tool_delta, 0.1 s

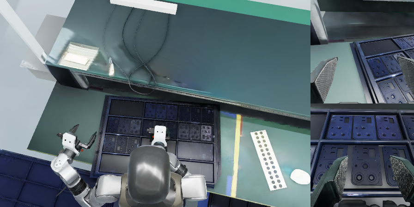R 29 1026 291, 9 54 84, 100 -2 -9, 55. L -284 919 257, 38 27 88, 92 -6 -38, 82. Camera 1079, 1 93 38, 100 -1 0

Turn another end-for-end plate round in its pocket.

R501501501500500499499 L500500500
